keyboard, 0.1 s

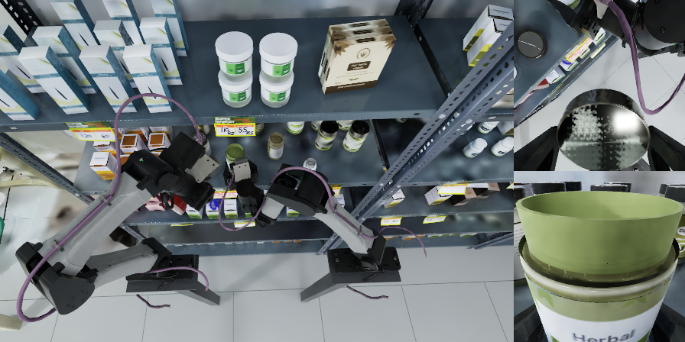R -74 866 506, -30 8 95, 95 -2 30, 66. L -155 705 319, 22 95 23, 76 -2 -65, 63. Camera 905, 0 88 48, 100 0 0

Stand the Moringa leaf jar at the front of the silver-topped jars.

R> d1 r6 s4 x15 L> x13
